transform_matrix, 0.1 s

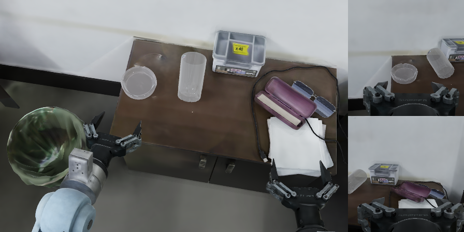R 413 -216 556, 95 13 -29, 15 -99 2, 104. L 443 201 548, 89 -8 -46, -8 -100 1, 91. Camera 114 11 1384, 39 7 -92, 19 -98 0
right matrix: 0.290 0.145 0.946 0.413 0.059 -0.989 0.134 -0.216 0.955 0.017 -0.295 0.556; gripper: 0.104
left matrix: 0.458 -0.083 0.885 0.443 -0.033 -0.997 -0.076 0.201 0.888 0.005 -0.459 0.548; gripper: 0.091

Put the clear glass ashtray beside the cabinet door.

left matrix: 0.566 -0.059 0.823 0.479 -0.060 -0.998 -0.031 0.188 0.823 -0.032 -0.568 0.545; gripper: 0.072
